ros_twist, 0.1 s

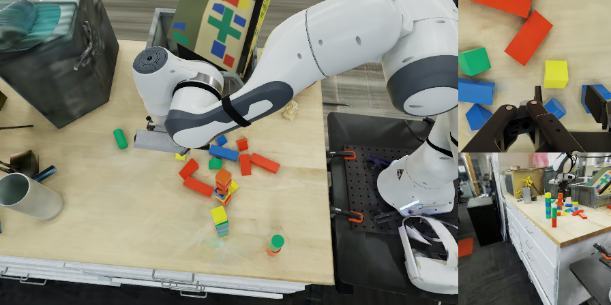R 691 -42 65, 0 -1 -100, 100 -9 1, 51. Camera 508 364 824, 4 -45 -89, -100 -8 0

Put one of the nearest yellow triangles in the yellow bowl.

twist: {linear: {x: -0.005, y: -0.001, z: -0.050}, angular: {x: 0.00, y: 0.00, z: 0.00}}
gripper: {position: 0.051}
